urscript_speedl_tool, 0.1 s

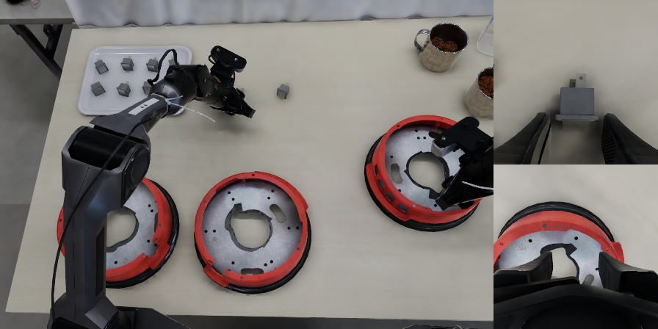R 327 730 244, -7 100 1, -84 -5 -53, 52. L -87 835 511, 26 90 36, 81 0 -59, 37. Camera 853, -6 92 39, 100 7 0

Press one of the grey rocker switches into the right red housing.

speedl(in_tool([0.000, -0.032, -0.010, 0.06, 0.00, 0.71]), a=5) # right
rq_move(115) # right
speedl(in_tool([0.000, 0.000, 0.000, 0.00, 0.00, 0.00]), a=5) # left
rq_move(163) # left
